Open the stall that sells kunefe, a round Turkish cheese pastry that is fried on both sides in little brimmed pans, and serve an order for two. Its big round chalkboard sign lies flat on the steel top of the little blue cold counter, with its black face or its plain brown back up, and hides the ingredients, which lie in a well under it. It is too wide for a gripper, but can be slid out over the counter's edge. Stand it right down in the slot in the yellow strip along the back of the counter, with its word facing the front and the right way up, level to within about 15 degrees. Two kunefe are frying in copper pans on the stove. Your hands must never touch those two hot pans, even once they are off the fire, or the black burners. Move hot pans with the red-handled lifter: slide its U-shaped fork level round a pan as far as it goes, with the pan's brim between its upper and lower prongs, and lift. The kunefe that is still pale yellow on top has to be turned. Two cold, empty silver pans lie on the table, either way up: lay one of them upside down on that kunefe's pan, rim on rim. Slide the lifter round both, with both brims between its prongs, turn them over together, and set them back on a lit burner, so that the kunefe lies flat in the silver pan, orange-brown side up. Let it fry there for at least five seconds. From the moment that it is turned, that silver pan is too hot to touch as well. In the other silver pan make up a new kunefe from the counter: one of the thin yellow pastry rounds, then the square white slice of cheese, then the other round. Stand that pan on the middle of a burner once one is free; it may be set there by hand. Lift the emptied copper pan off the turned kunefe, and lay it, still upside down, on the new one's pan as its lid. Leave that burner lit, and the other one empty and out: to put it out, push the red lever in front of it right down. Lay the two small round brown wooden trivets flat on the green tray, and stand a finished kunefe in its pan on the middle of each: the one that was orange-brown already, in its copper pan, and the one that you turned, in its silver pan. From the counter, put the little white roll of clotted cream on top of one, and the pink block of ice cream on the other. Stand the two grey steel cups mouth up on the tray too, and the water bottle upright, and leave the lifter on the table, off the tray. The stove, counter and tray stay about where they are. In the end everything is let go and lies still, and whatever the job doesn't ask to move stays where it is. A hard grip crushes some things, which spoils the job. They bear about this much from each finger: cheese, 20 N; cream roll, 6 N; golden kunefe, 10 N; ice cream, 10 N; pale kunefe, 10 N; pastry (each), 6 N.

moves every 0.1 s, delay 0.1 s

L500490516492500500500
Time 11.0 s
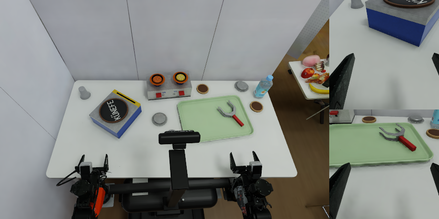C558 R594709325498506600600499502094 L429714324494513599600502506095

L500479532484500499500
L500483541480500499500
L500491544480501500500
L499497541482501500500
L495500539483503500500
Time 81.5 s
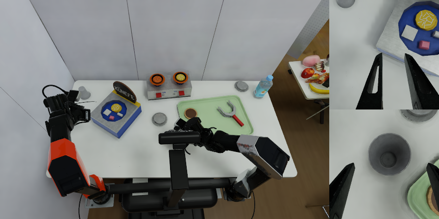C558 R520717349443571542559500581084 L417692368508570571599500489026

R488515507
R491510506
R494506504
R495503503
R497501502501500500461
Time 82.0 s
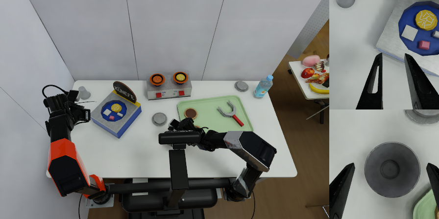C558 R516722351444572541559500581084 L417692368508570571599500489026

R498499501501500500461
R499499500501499501474
R499499500500499501485
R499499500500500500485
R500499499500500500485
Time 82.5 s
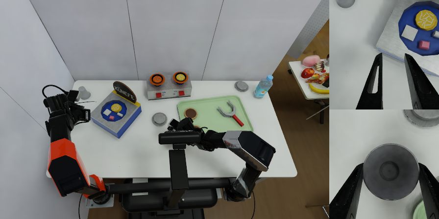C558 R516722351444572541559499581061 L417692368508570571599500489026

R500490500
R500482500
R499474501
R499472501
R499482501
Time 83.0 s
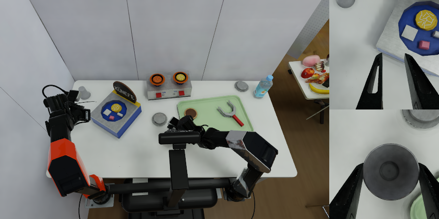C558 R516716351444572541559499581061 L417692368508570571599500489026

R499491500
R500498500
hold
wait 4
R511499510500504500490
R522500521500508500490
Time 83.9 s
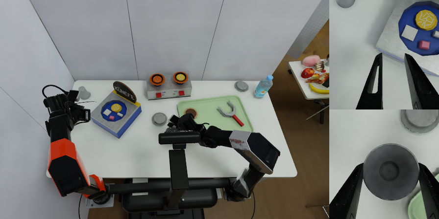C558 R516714352444572542559499581061 L417692368508570571599500489026

R530502528500511500490
R520503518500507500490
R519502517500507500490
R523501521500508500490
R530502528500511500490
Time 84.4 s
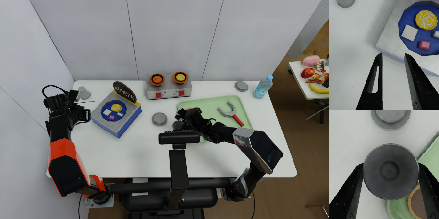C558 R527714363451572550571499571061 L417692368508570571599500489026

R520502518500507500490
R519503518500507500490
R523503522500508500490
R530504528500511499490
R520504518499507499490
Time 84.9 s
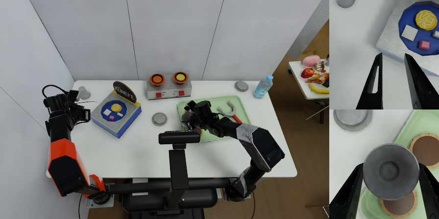C558 R539714374459571557580499560061 L417692368508570571599500489026

R519503518500507500490
R523503523500508500490
R529503528500511500490
R519503519499507500490
R519503518499507500490
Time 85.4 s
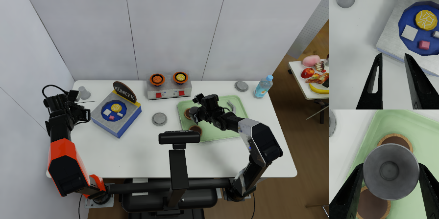C558 R549715384467571562587499549061 L417692368508570571599500489026

R524503523499509500490
R530504528500511500490
R520504519499507500490
R519505518499507500490
R523504522500509500490
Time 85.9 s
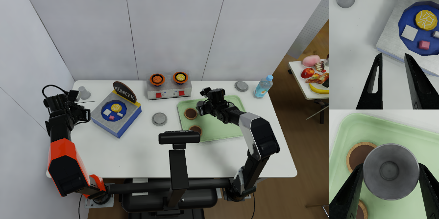C558 R558716393474572565593499538061 L417692368508570571599500489026

R525504524500509500490
R519504518499507500490
R514507514499505500490
R513509511499505499490
R512509510500505499490
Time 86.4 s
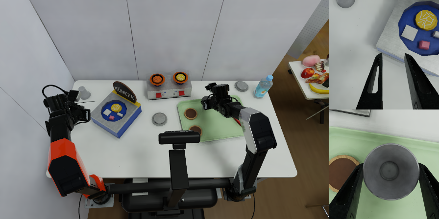C558 R566717401481572567596499527061 L417692368508570571599500489026

R509508509500503500490
R506506506
R504507503
R501508502
R501509501
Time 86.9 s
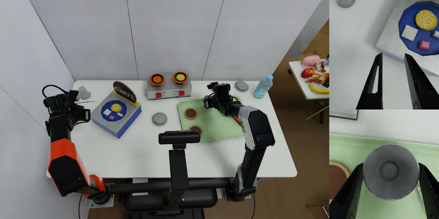C558 R569719404483571568597499524061 L417692368508570571599500489026

R501511499
R501510499
R501509500
R501506500499501500522
R501506499499501500522
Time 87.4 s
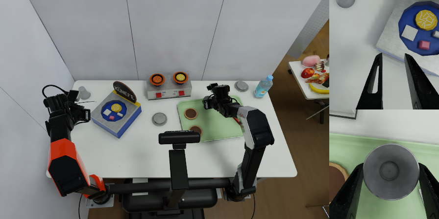C558 R568721404483571569597499524064 L417692368508570571599500489026

R501506499499500500517
R501505499
R501504499
R501504499
R501504500
